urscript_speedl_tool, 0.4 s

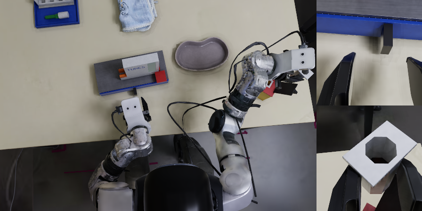R 392 755 205, 90 44 -5, -5 -2 -100, 26. L -73 874 148, -16 58 79, 98 0 20, 43. Camera 921, 0 99 15, 100 0 0

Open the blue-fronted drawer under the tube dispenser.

speedl(in_tool([-0.003, -0.001, 0.001, 0.00, 0.00, 0.00]), a=5) # right
rq_move(255) # right
speedl(in_tool([-0.001, 0.000, -0.001, 0.00, 0.00, 0.00]), a=5) # left
rq_move(119) # left
